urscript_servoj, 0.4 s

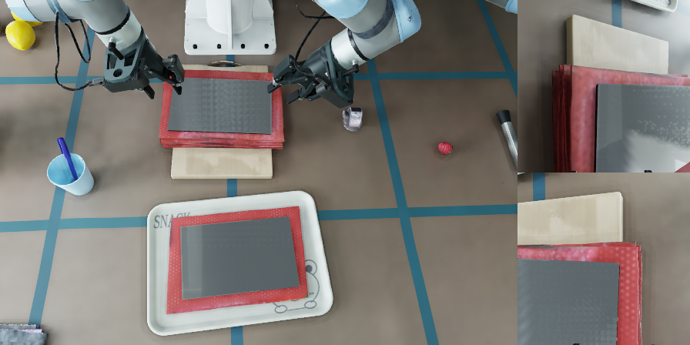R joints 25 -74 114 -73 110 79, 322 -152 100, 2 27 -96, -5 -96 -27, 66. L joints -29 -126 -104 55 -240 94, 337 114 106, -4 -64 -77, -4 -77 64, 61. Camera 850 2 799, -41 7 -91, 6 100 5
servoj([0.4417, -1.2878, 1.9897, -1.2810, 1.9164, 1.3743]) # right
rq_move(64) # right
servoj([-0.5032, -2.2047, -1.8094, 0.9556, -4.1919, 1.6434]) # left
rq_move(79) # left

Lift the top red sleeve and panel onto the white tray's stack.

servoj([0.4273, -1.2790, 1.9425, -1.2391, 1.9053, 1.3827]) # right
rq_move(66) # right
servoj([-0.4948, -2.1989, -1.7825, 0.9237, -4.2035, 1.6436]) # left
rq_move(80) # left
